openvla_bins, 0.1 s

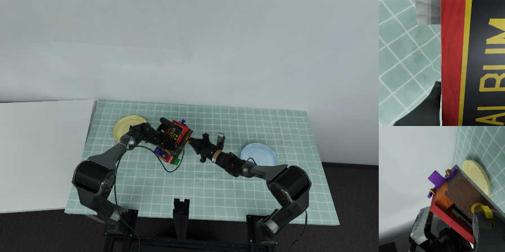R 11 65 959, -73 -39 55, -4 84 54, 7. L -73 87 992, 47 31 83, 71 43 -56, 87. Camera 1025, 3 -53 -85

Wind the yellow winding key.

129 128 128 129 129 128 6 128 128 128 128 128 128 189
